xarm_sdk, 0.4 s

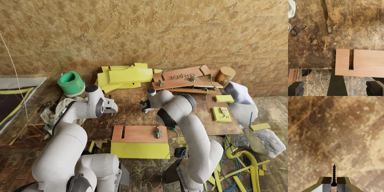R 545 -51 35, 0 -1 -100, 71 -70 1, 7. L 332 308 328, 2 1 -100, 0 -100 -1, 78. Camera -117 35 1091, 62 -2 -79, -4 -100 -1
right.set_servo_cartesian([544.8, -50.9, 34.5, 179.7, 0.4, 45.5])
right.set_gripper_position(71)
left.set_servo_cartesian([332.1, 307.6, 328.1, -179.3, -0.9, 0.0])
left.set_gripper_position(850)

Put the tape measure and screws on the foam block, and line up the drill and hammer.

right.set_servo_cartesian([541.4, -110.6, 53.9, 180.0, 0.1, 33.8])
right.set_gripper_position(42)
